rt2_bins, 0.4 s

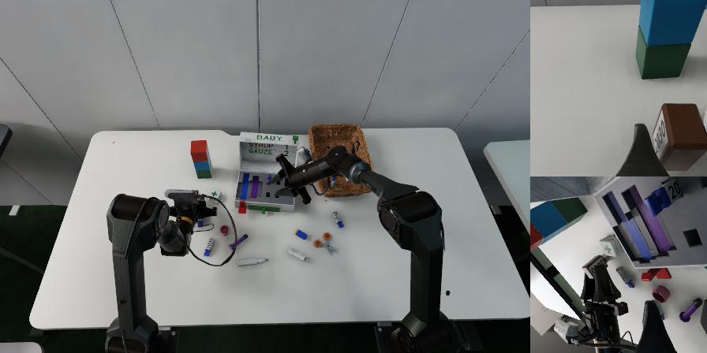R 420 -7 127, 7 74 -67, -57 -52 -64, 35. L 431 249 48, 89 -6 -46, -6 -100 0, 45. Camera -89 43 963, 55 -2 -84, -2 -100 1

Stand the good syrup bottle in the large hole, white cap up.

0 128 128 128 128 128 128 165 128 128 128 128 127 129 222
